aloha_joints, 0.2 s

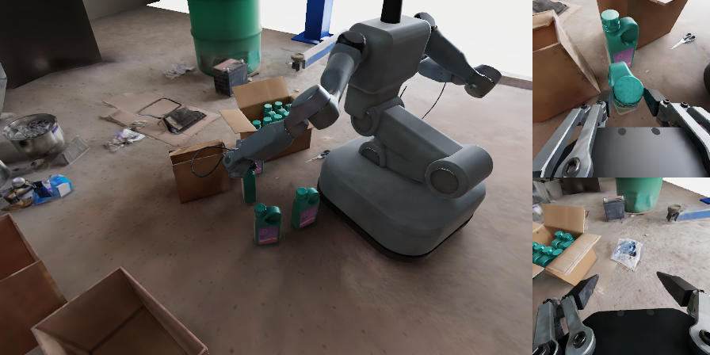R joints -122 70 70 135 27 -29 -29, 297 -337 361, 78 20 -59, 25 -97 -1, 101. L joints 137 -33 -66 -75 -40 -25 55, 169 554 220, 53 -46 -71, -66 -75 0, 48. Camera -709 1080 1105, 60 -43 -68, -58 -81 0
[2.385, -0.582, -1.156, -1.316, -0.700, -0.435, 0.965, 0.47, -2.123, 1.213, 1.223, 2.354, 0.480, -0.505, -0.513, 1.00]

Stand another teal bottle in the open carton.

[2.524, -0.632, -1.363, -1.432, -0.725, -0.360, 1.026, 0.04, -2.123, 1.213, 1.223, 2.354, 0.480, -0.505, -0.513, 1.00]
